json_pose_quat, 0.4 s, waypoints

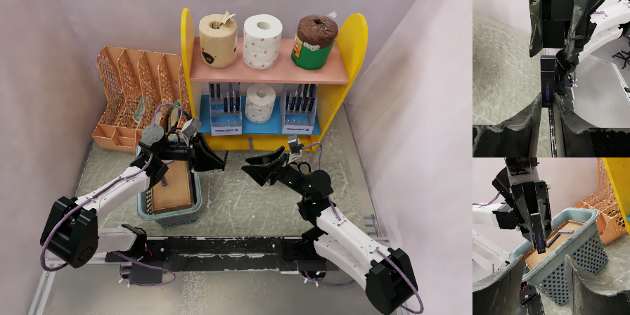R 193 -71 291, 45 85 28, 82 -26 -51, 46. L 199 12 282, -7 -100 4, -90 8 42, 12. Camera -178 -8 951, 51 -3 -86, -1 -100 3
{"right": {"position": [0.193, -0.071, 0.291], "rotation": [0.588, -0.580, -0.156, -0.542], "gripper": 0.046}, "left": {"position": [0.199, 0.012, 0.282], "rotation": [0.621, 0.572, -0.393, 0.365], "gripper": 0.012}}

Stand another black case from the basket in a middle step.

{"right": {"position": [0.187, -0.071, 0.295], "rotation": [0.594, -0.571, -0.163, -0.543]}, "left": {"position": [0.190, 0.000, 0.286], "rotation": [0.675, 0.557, -0.359, 0.325], "gripper": 0.000}}
